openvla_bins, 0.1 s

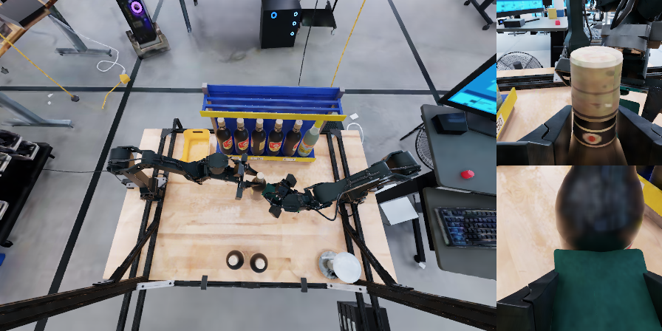R 88 111 830, -70 -13 70, 49 -80 34, 51. L 46 56 775, 98 18 11, -12 91 -40, 28. Camera 929, 0 -41 -91

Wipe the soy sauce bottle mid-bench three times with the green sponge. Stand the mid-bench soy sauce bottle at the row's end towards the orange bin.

128 134 142 128 128 128 34 128 128 128 128 128 128 0
